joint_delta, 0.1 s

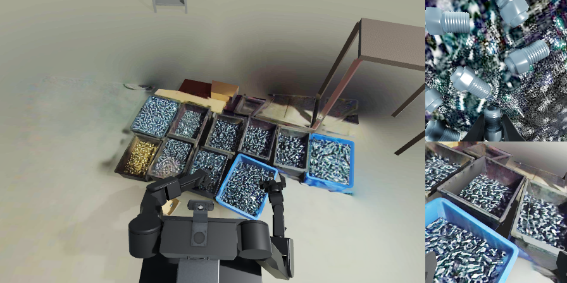R joints 9 28 -12 -104 -14 11 28, 423 -378 336, 93 -1 -36, 9 -96 27, 99. L joints 44 -9 -79 58 55 18 -60, 454 21 125, 11 -7 -99, -56 -83 0, 15. Camera -160 -41 1577, 55 1 -84, 4 -100 1

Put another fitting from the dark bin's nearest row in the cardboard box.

L509489504531500512478485
